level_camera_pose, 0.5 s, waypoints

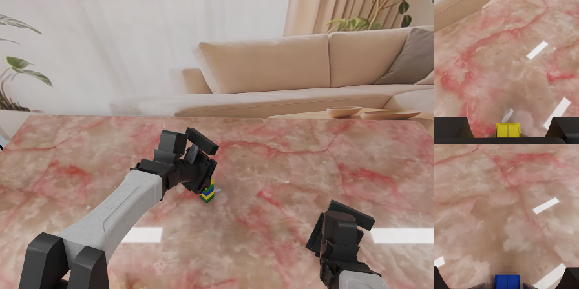R 291 692 270, 39 66 64, 86 0 -52, 50. L -42 619 426, 54 66 53, 71 -1 -71, 28. Camera 709, 0 73 68, 100 0 0
R573673317539566564586500448050 L490655356554566553571499429028

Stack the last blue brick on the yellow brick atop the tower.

R573673317539566564586500448018 L490655356553566552571499429050
